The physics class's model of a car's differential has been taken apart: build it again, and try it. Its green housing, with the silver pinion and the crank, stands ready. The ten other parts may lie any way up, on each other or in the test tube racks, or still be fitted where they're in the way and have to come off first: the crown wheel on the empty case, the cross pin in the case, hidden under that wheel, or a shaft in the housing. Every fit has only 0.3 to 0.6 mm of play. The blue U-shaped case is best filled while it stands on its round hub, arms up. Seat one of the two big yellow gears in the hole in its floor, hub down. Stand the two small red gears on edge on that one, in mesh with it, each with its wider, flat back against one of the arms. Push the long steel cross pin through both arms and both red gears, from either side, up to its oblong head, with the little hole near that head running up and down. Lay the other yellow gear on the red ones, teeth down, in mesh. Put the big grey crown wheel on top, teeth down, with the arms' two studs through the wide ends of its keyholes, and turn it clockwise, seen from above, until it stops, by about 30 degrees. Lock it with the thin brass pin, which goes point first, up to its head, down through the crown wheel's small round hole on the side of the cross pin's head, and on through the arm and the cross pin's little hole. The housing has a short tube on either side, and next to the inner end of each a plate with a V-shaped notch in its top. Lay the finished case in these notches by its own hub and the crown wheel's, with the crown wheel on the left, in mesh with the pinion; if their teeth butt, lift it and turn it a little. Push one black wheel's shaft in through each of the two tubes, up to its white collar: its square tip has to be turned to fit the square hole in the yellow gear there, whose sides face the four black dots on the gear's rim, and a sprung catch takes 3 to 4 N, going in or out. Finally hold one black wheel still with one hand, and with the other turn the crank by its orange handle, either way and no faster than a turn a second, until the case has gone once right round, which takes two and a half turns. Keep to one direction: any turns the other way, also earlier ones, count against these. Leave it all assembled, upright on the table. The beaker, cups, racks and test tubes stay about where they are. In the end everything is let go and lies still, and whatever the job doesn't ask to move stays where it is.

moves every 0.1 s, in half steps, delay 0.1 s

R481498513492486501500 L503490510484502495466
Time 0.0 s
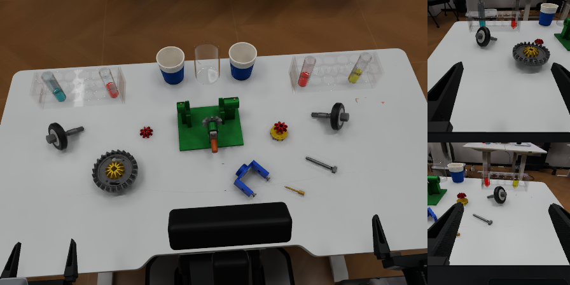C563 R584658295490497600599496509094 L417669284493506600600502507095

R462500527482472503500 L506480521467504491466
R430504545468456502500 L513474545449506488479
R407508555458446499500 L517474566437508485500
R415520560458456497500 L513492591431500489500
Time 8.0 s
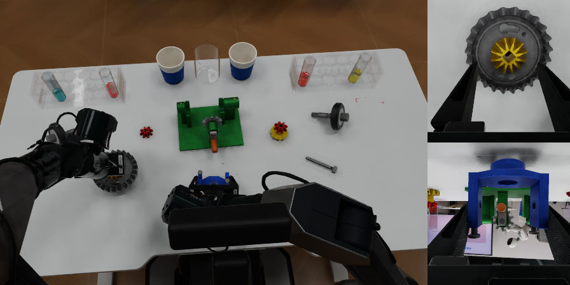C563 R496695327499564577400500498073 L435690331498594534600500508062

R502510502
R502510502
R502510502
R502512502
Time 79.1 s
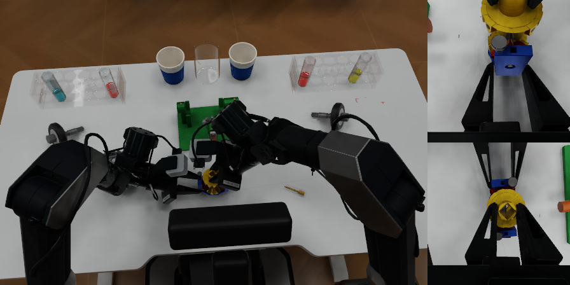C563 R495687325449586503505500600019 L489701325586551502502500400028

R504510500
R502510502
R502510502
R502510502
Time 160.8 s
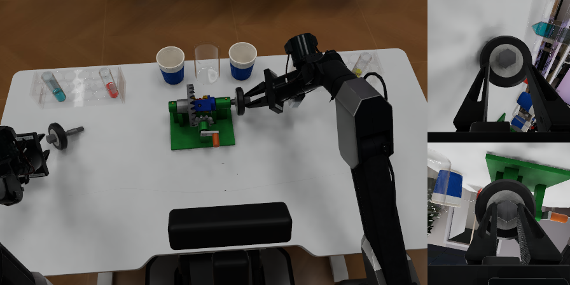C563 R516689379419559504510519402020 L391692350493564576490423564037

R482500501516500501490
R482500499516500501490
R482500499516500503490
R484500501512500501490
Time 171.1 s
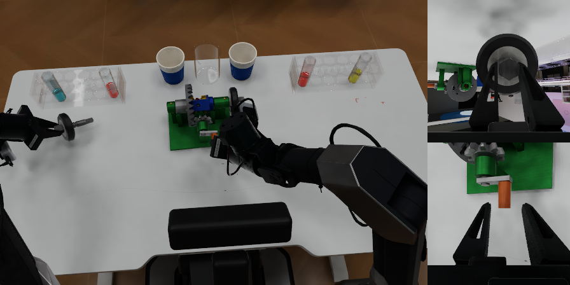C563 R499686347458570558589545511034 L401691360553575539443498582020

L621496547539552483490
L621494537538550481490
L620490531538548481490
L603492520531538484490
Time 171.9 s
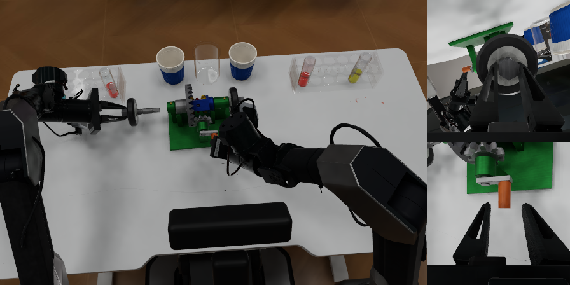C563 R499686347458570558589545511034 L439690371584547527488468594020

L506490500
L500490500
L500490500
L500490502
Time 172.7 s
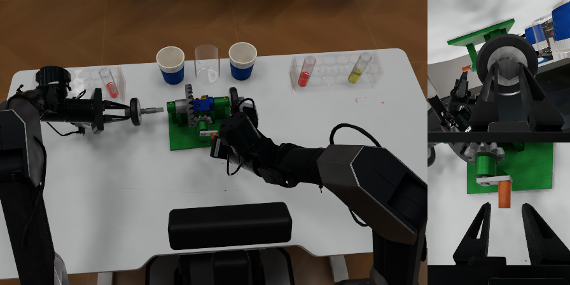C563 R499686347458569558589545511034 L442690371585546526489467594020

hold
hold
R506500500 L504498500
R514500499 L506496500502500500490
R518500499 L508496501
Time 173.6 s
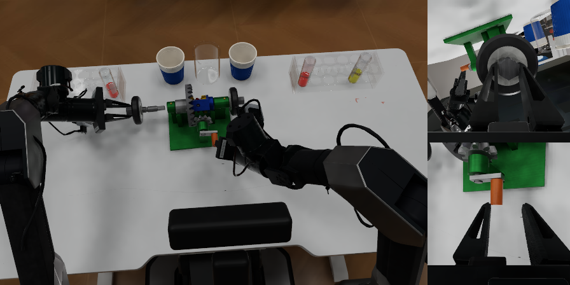C563 R502686346457570558589545511034 L443689371585545528488465593020

R514500501
R510500501
R504498502
hold
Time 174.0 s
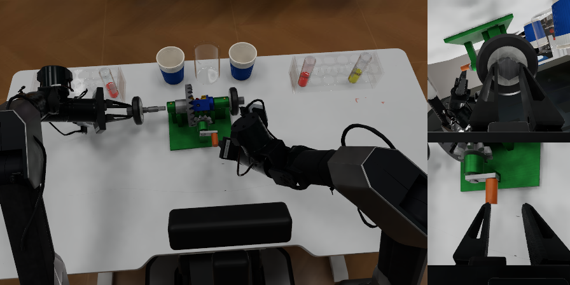C563 R504686346457570558589545511034 L443688371585545528488465593020

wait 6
L504500500502498500490
L508500501
L510498499
L510500501
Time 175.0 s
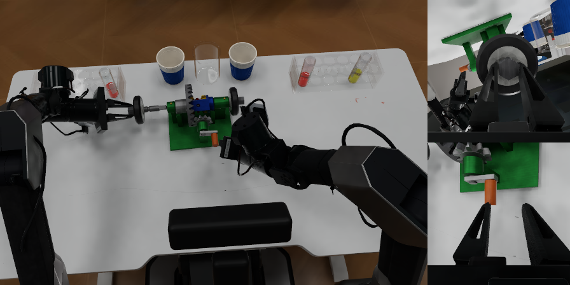C563 R505686346457570558589545511034 L444688371584545529487465593020

L510500501
L510500501
L512500501
L514500501
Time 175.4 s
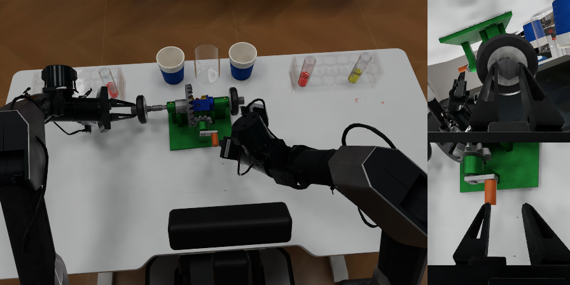C563 R505686346457570558589545511034 L446688371584545529487464593020

L512500501
L512498501
L512500503
L512500503
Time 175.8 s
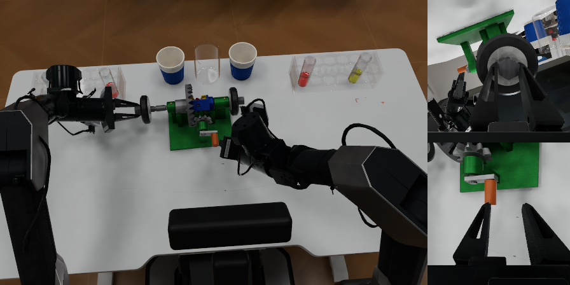C563 R505686346457570558589545511034 L448688371584545529487465593020

L512500501
L514500501
L516498503
L516498503
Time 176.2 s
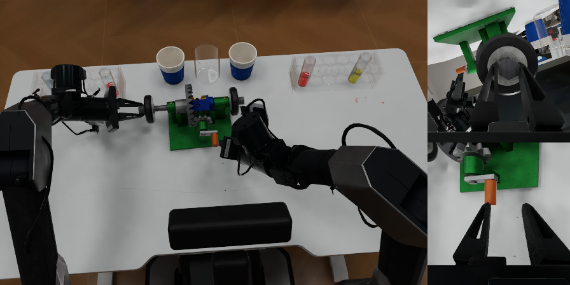C563 R505686346457570558589545511034 L451688372584545529487465593020

L514500503502502500490
L514498503
L518498503
L518498503
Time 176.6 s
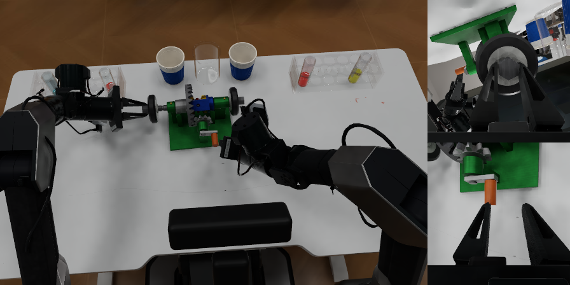C563 R505686346457570558589545511034 L453688372584546528488465593020

L516498503
L514498501
L516498501
L516498501
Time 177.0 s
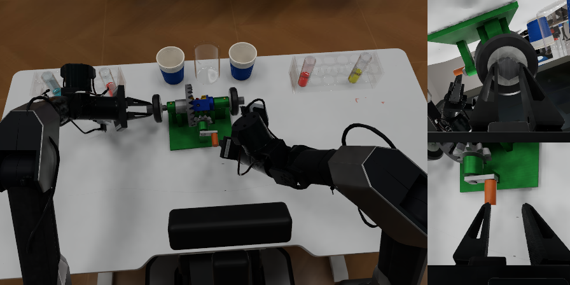C563 R505686346457570558589545511034 L456688372584546528488465593020

L516498501494502500490
L514498501486502497490
L518498503482502497490
L520498504482504497490
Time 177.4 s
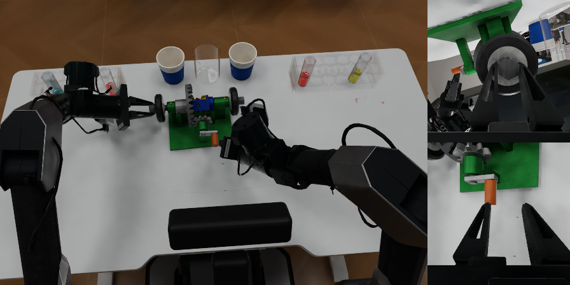C563 R505686346457570558589545511034 L458688372585547526487472595020

L518498503490504497490
L512498501
L500500500500500500490
hold
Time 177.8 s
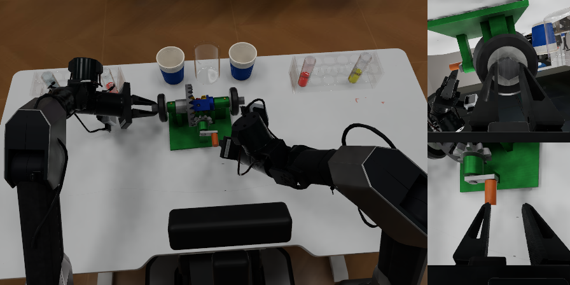C563 R505686346457570558589545511034 L459688373585548522487478597020

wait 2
L506500500
L510500501
L516500499500502500490
L524500500
L530500500
L534500499
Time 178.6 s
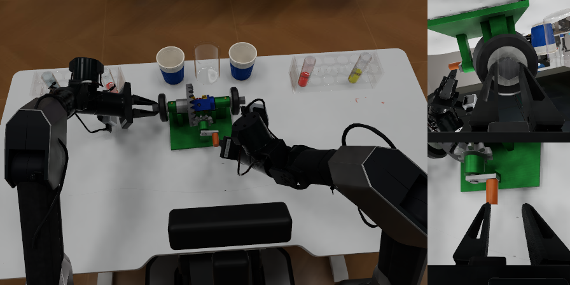C563 R505686346457570558589545511034 L460688373585548522487479597020

L528500496
L527500494
L529500494
L527500494
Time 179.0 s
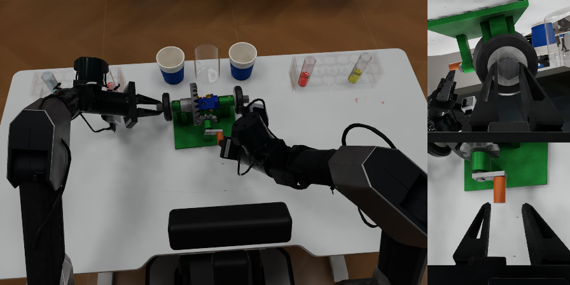C563 R505686346457570558589545511034 L462688373585548523486478597020

L525500492500506498490
L523500492
L519500491
L515500491500504498490
L515500491
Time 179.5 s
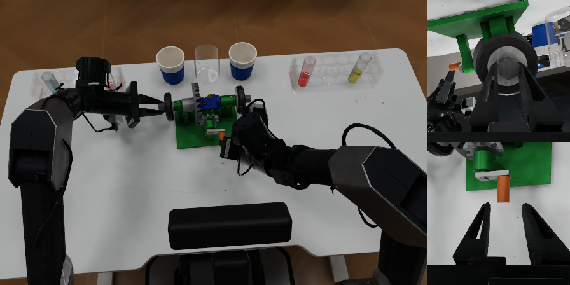C563 R505686346457570558589545511034 L463688374584548523486478597020

L515498493
L515498493
L515498493
L515498493
L515498493
L515498493
L515498493
R491512509 L515498493
R484522521498500498500 L515500493
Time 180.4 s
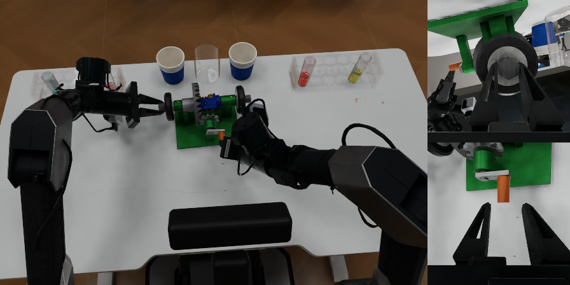C563 R504686347457569558589545511034 L463688374584548523486477596020

R480530525 L515500493
R482530525 L515500493
R487524517 L515500493
R491516513 L515500493
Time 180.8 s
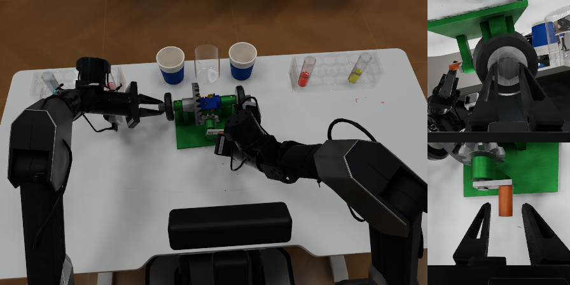C563 R501690350458571557589544511034 L463688374584548523486477596020

R494506506 L515498493
R498502504 L515498493
L515500493
L515500493
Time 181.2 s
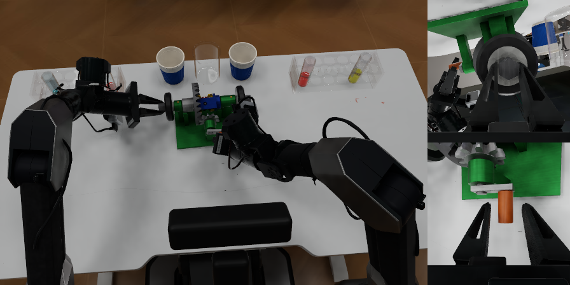C563 R501692352458571557589544511034 L463688374584548523486477596020

L515498493
L515500493
L515500493
L515500493
R500502500500500500465 L515500493
R500500500500500500465 L515500493
R500500500500500500480 L515500493
R500502500500500498485 L515500493
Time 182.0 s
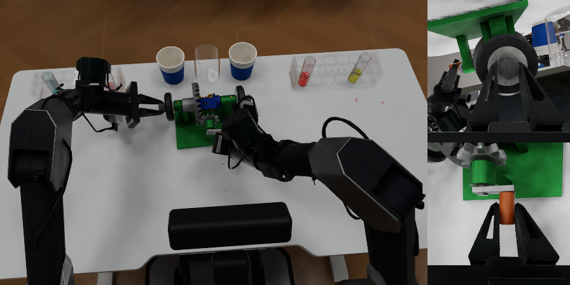C563 R500691352458570557589545511015 L463688374585548523486477596020

R500500500500500498485 L515500493
R498500500500500500485 L513500493
L513500493
L515500493
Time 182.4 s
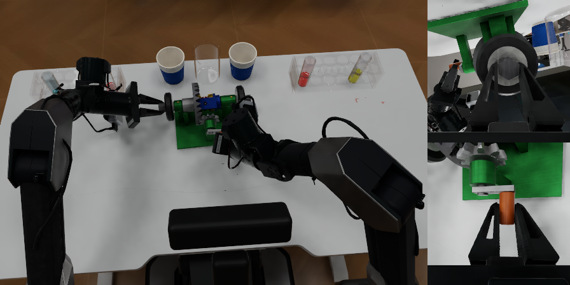C563 R500692352458570557589544511015 L463688374585548523486477596020

L515500493
L513500493
L515500493
L515500493
L513498493
L513498493
R502490500 L508500495500502500490
R504482500 L504498498
R494466500 L504498498
R484454499 L506498498
R468454498 L506498498
